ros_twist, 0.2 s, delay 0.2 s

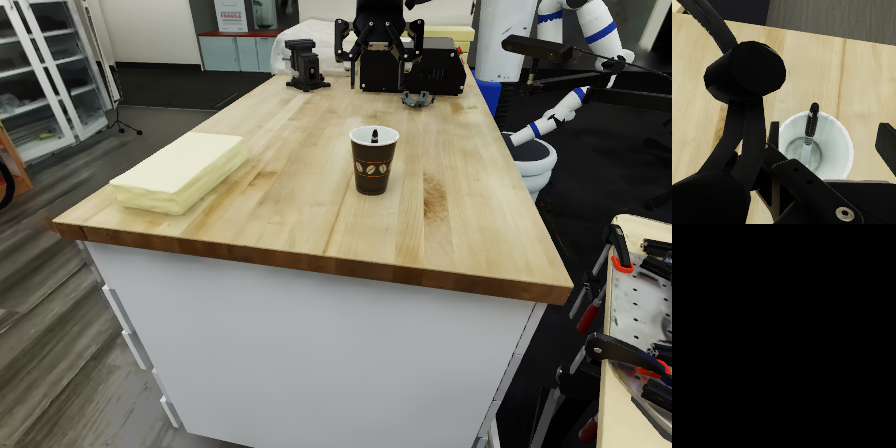R 569 94 192, -28 50 -82, 87 50 1, 74. Camera 290 626 333, 46 -68 -57, -83 -56 -1

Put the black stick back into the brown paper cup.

twist: {linear: {x: -0.003, y: -0.004, z: 0.013}, angular: {x: -0.01, y: 0.02, z: 0.00}}
gripper: {position: 0.088}
